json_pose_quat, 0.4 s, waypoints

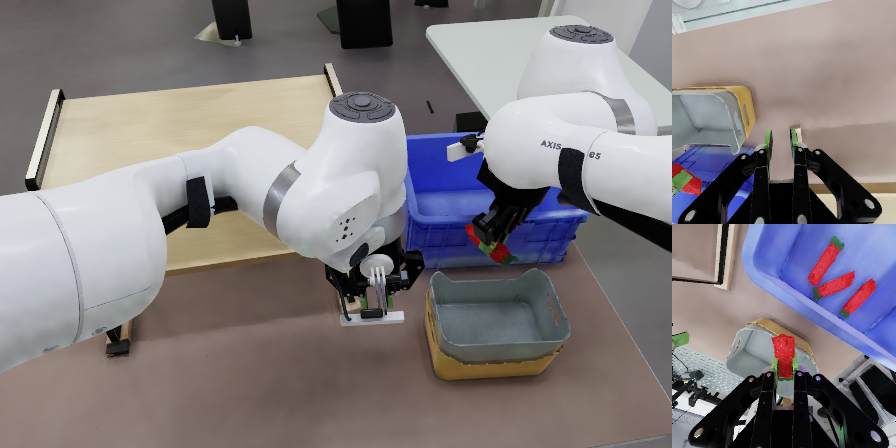R 439 -342 174, 3 9 -100, 47 -88 -6, 22. L 378 -144 153, -2 -10 -100, 10 99 -10, 32. Camera -69 -11 806, 68 -11 -73, -16 -99 0
{"right": {"position": [0.439, -0.342, 0.174], "rotation": [0.039, -0.969, -0.243, -0.025], "gripper": 0.022}, "left": {"position": [0.378, -0.144, 0.153], "rotation": [0.005, -0.050, -0.998, 0.048], "gripper": 0.032}}

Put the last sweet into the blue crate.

{"right": {"position": [0.530, -0.385, 0.183], "rotation": [0.056, -0.892, -0.447, 0.039], "gripper": 0.000}, "left": {"position": [0.373, -0.230, 0.151], "rotation": [0.005, -0.050, -0.998, 0.044]}}
